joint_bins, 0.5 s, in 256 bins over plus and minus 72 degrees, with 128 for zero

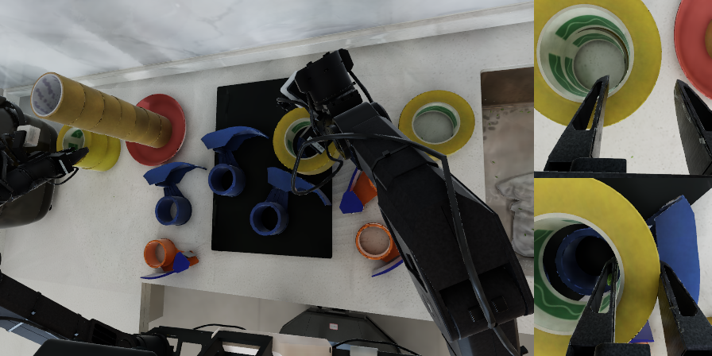R joints 23 117 -95 21 3 -22, 460 -111 121, 35 35 -87, 71 -71 0, 28. L joints 33 113 -83 11 -28 23, 456 523 131, 58 -5 -81, -6 -100 1, 48. Camera 277 -211 719, 12 34 -93, -3 -94 -34

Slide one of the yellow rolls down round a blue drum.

127 130 132 123 129 128 0 128 128 128 128 128 128 120
